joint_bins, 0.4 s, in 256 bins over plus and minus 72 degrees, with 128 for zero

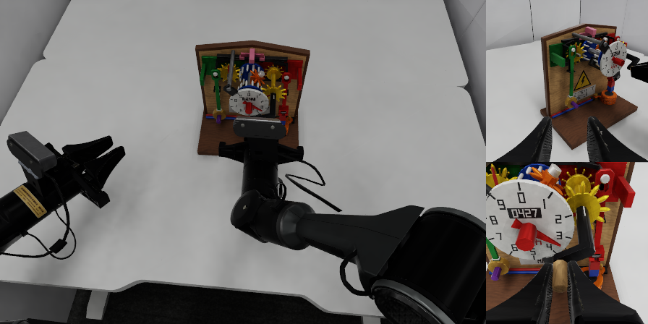R joints 53 113 -58 69 -53 -39, 404 -38 167, 95 4 -32, 4 -100 -2, 9. L joints 8 71 -13 51 -56 -27, 296 203 220, 82 -54 -17, -55 -84 0, 24. Camera 16 -43 702, 50 5 -87, 10 -99 0

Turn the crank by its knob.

127 127 130 126 128 129 0 128 128 128 128 128 128 66
